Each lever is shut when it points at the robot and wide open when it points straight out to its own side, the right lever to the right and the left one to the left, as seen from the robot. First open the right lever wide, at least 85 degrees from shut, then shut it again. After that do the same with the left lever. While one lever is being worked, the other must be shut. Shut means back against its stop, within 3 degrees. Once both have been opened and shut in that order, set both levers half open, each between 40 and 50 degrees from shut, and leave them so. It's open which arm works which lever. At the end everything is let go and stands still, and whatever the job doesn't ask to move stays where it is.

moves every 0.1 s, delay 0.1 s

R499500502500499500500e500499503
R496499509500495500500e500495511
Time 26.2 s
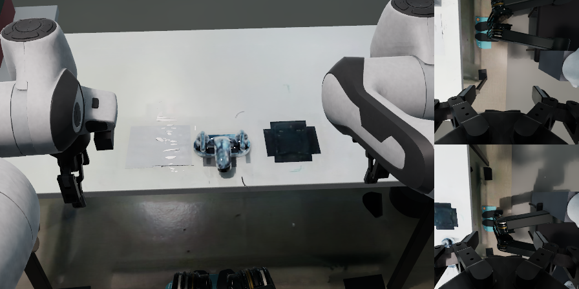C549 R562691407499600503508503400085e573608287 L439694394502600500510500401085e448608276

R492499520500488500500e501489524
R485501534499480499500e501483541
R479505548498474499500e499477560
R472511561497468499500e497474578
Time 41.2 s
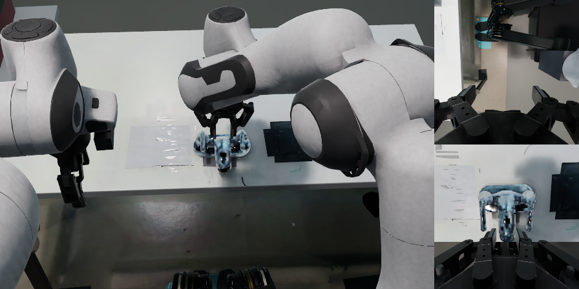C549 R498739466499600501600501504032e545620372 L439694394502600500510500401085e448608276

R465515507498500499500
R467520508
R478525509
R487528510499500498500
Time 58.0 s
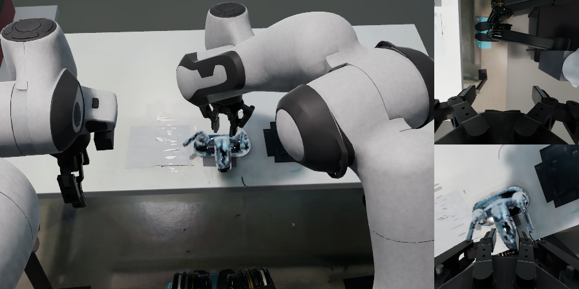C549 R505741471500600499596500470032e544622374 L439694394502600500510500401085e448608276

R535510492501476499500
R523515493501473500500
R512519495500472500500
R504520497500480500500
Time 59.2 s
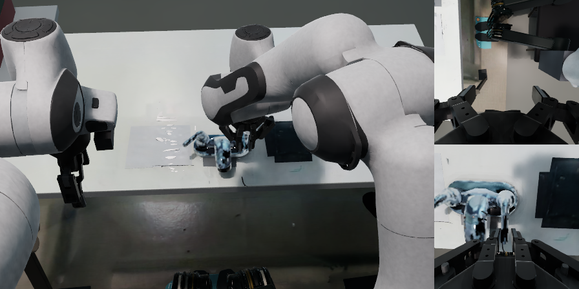C549 R514751468499600499598501518017e548622376 L439694394502600500510500401085e448608276

R517508511500475499500
R518507513501475499500
R518507514501474499500
R516507515501474499500
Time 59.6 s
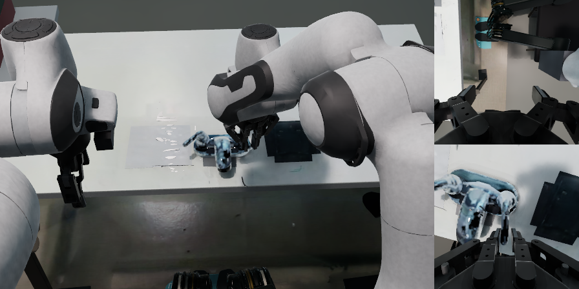C549 R517751469499600499592501539017e551622377 L439694394502600500510500401085e448608276

R514507516501474499500
R513507517500474499500
R512507518500475499500
R510507517500481499500
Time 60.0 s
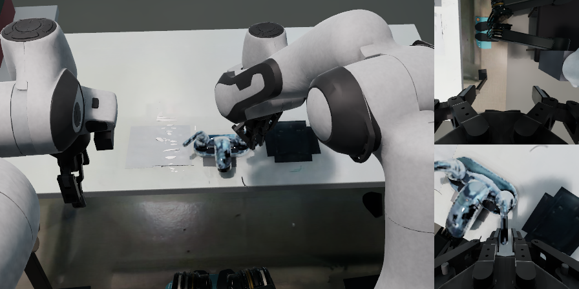C549 R520751471499600500579501561017e553623378 L439694394502600500510500401085e448608276

R507507516500483499500
R506507514500483499500
R505507513499487499500
R504507512499492499500
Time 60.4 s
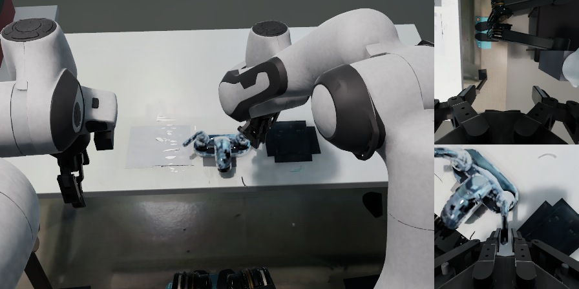C549 R521751472499600500568500573017e555623379 L439694394502600500510500401085e448608276

R501507509499497499500
R499506506
R497506503499500499500
R496505502
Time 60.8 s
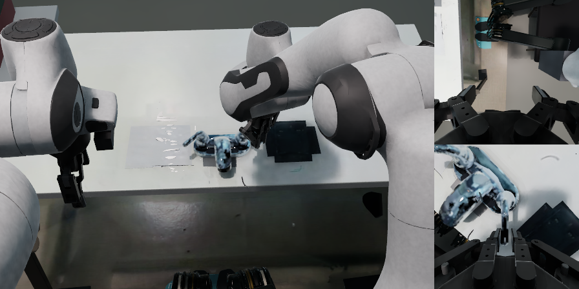C549 R522752472499600500567501574017e555623379 L439694394502600500510500401085e448608276

R496505503
R497505503
R498505503
R499505503
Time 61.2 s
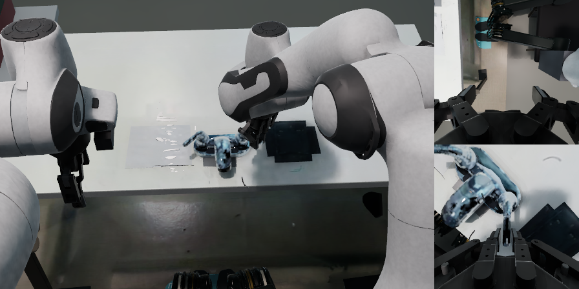C549 R521752472499600500567501575017e555623379 L439694394502600500510500401085e448608276

R499504504
R499504504
R499504504
R499504504
R499504504
R499504504
R500503504
R500502504
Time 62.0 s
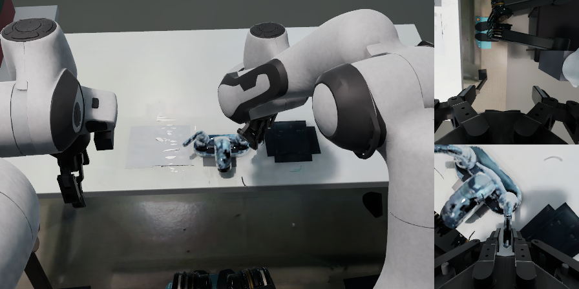C549 R521753472500600500567500574017e555624380 L439694394502600500510500401085e448608276

R500501502
hold
hold
hold
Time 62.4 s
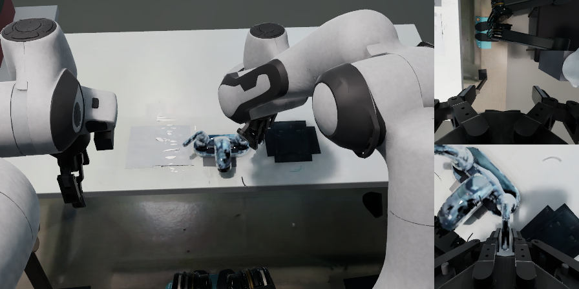C549 R520753473500600500567500574017e555625381 L439694394502600500510500401085e448608276

hold
hold
hold
hold
hold
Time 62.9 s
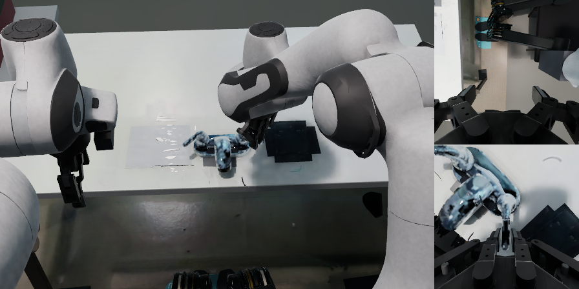C549 R520753473500600499567500574017e555625381 L439694394502600500510500401085e448608276

hold
R500492500500501500525
R500484500500501500525
R500469500500501500539
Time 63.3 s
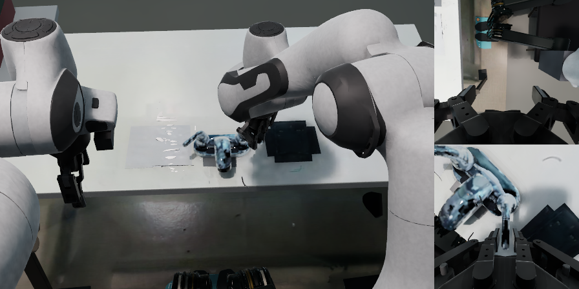C549 R520753473500600499567501574030e555624380 L439694394502600500510500401085e448608276

R501456499500500500530
R501445497501500500540
R501440495501500500537
R501444493500500500528
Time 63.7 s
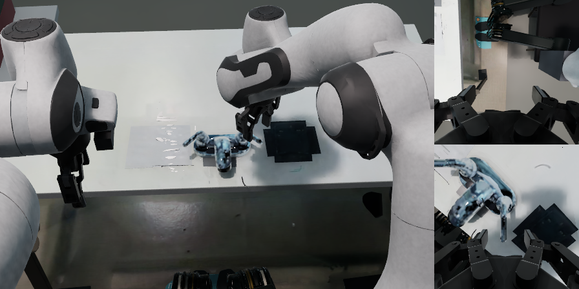C549 R520741475501600500568500574066e556621377 L439694394502600500510500401085e448608276

R501450492500500501519
R500467493500500501509
R500482493
R499494493
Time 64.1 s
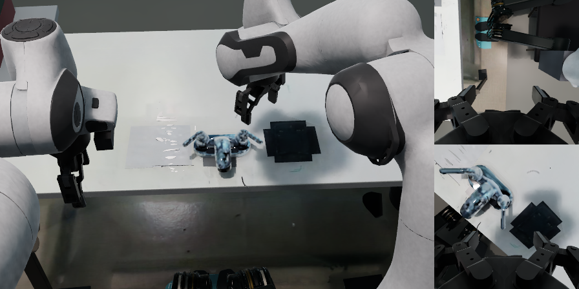C549 R521728475502600501567498574085e557617372 L439694394502600500510500401085e448608276

R499499493
R498499493
R498499493
R498499494
R498499494
R498499494
R498499494
R498499494
R498499494
R499499494
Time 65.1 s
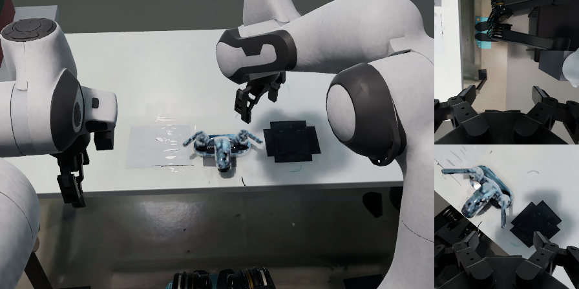C549 R521729474501600500568499573085e557616371 L439694394502600500510500401085e448608276

R500499495
R501498496
R501497497
R501497498
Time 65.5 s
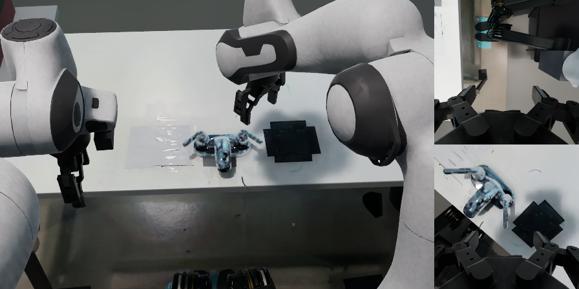C549 R520729473501600499568500573085e557616371 L439694394502600500510500401085e448608276

R501497498
R501497498
R501497498
R501497498
R501498498
R501498499
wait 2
